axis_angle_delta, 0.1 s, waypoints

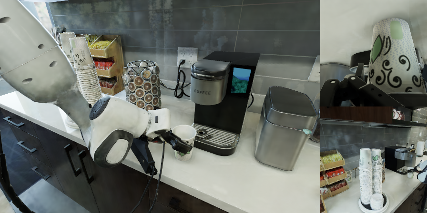R 611 -306 70, 70 -32 -64, 41 91 0, 88. Camera 178 -533 478, 70 53 -47, 59 -81 -3

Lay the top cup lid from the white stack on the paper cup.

position: -5.1 2.5 1.6; rotation: 0.45 0.85 -0.29 13.6
